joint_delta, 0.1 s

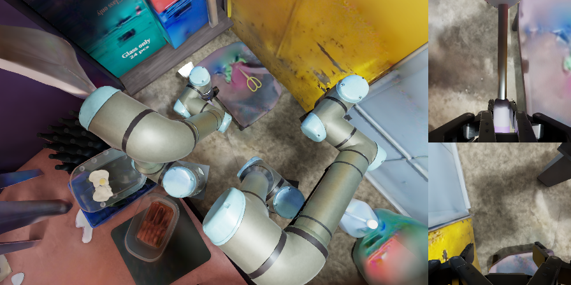R joints 58 -107 131 -115 -90 -69, 352 -269 462, 0 0 -100, -62 79 -1, 85. L joints 69 -75 139 -155 -90 -243, 400 193 270, 0 0 -100, 68 -73 0, 25. Camera 86 10 1391, 10 10 -99, 17 -98 -9

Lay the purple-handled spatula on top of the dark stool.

R500500500500500500501 L484509487504500479485
